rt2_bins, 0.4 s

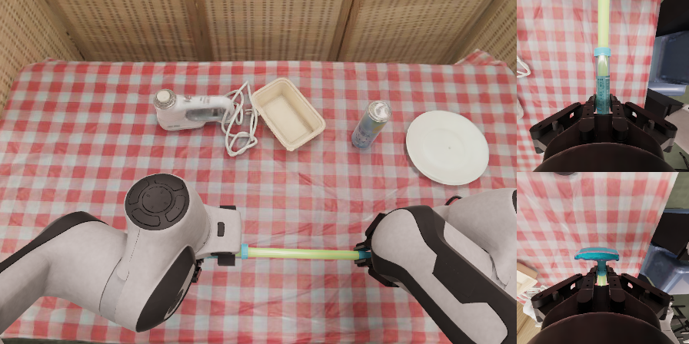R 372 -210 137, -3 35 -94, -100 -7 1, 17. L 347 108 142, 0 0 -100, -100 -10 0, 25. Camera 240 -6 866, 36 2 -93, 10 -100 2

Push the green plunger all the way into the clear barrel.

0 121 206 128 128 128 128 254 128 128 128 128 128 128 255
